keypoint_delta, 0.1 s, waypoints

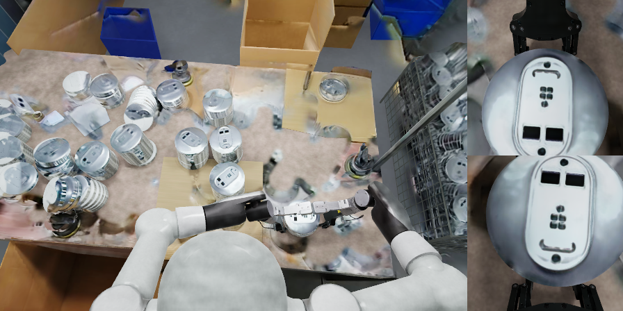R 336 1193 263, -45 89 -5, -10 1 99, 51. L 185 1196 250, 45 89 5, 11 0 -99, 54. Camera 1214, -1 91 41, 100 1 0

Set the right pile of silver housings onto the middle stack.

R485498502498498504497498495 L500491500505497502507497494
